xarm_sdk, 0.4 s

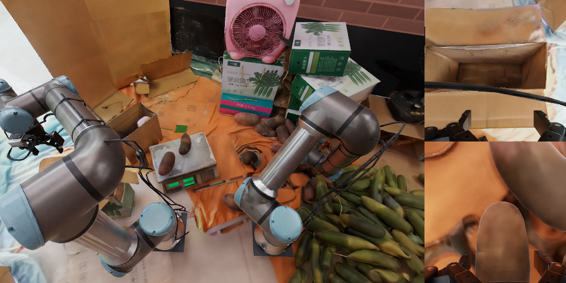R 441 -465 20, 0 0 -100, 82 -58 0, 87. L 229 690 423, -14 -2 -99, -17 99 0, 88. Camera -195 43 1211, 54 0 -84, 4 -100 2
right.set_servo_cartesian([441.5, -465.1, 19.6, -179.9, -0.2, 54.8])
right.set_gripper_position(849)
left.set_servo_cartesian([228.9, 690.3, 422.6, 179.7, -8.1, -170.3])
left.set_gripper_position(850)

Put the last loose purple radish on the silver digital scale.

right.set_servo_cartesian([441.6, -465.4, 18.7, -179.9, -0.1, 54.8])
right.set_gripper_position(462)
left.set_servo_cartesian([229.1, 690.2, 422.6, 179.8, -8.2, -170.3])
